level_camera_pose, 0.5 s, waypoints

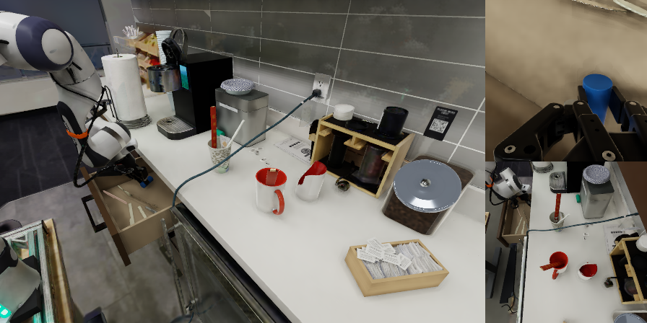R -448 675 848, 35 93 12, -89 29 35, 28. Camera 722, 0 55 83, 100 -1 0
R388669462535593512411529535028

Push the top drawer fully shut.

R389669462535593513411529535048
